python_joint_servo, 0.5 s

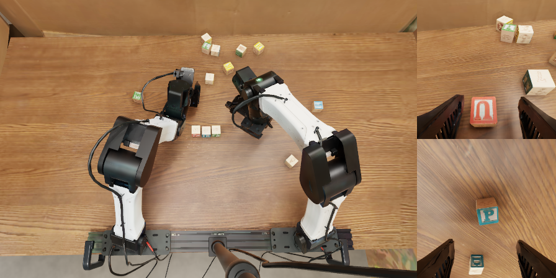R joints 24 114 90 -71 9 -28, 341 -129 87, 2 -18 -98, 80 -59 12, 63. L joints -19 122 60 33 -9 -4, 522 100 53, 87 -14 -47, -16 -99 -1, 54. Camera 26 37 893, 32 -1 -95, -1 -100 0
right.servo_j([0.414, 1.983, 1.564, -1.237, 0.161, -0.490])
right.gripper.move(0.063)
left.servo_j([-0.323, 2.133, 1.049, 0.583, -0.165, -0.061])
left.gripper.move(0.054)

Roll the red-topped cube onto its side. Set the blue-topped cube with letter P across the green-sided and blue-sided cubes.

right.servo_j([0.401, 2.102, 1.637, -1.254, 0.146, -0.631])
right.gripper.move(0.054)
left.servo_j([-0.327, 2.135, 1.058, 0.589, -0.242, -0.109])
